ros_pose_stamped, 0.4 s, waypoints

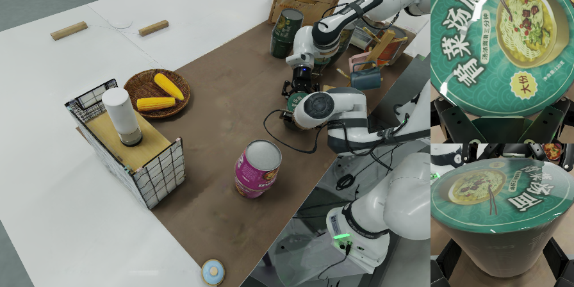R 413 171 58, -55 72 -43, 81 58 -7, 88. L 374 242 48, 18 -53 -83, -93 -37 3, 88. Camera 250 923 755, 34 -44 -83, -72 -69 7
right_pose: {position: {x: 0.4125, y: 0.1710, z: 0.0578}, orientation: {x: -0.402, y: -0.745, z: -0.218, w: 0.486}}
right_gripper: {position: 0.0880}
left_pose: {position: {x: 0.3743, y: 0.2416, z: 0.0480}, orientation: {x: 0.793, y: -0.535, z: 0.230, w: 0.177}}
left_gripper: {position: 0.0880}

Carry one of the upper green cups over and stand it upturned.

right_pose: {position: {x: 0.4083, y: 0.1725, z: 0.0458}, orientation: {x: -0.391, y: -0.759, z: -0.224, w: 0.471}}
left_pose: {position: {x: 0.3756, y: 0.2373, z: 0.0460}, orientation: {x: 0.790, y: -0.535, z: 0.239, w: 0.179}}
left_gripper: {position: 0.0879}
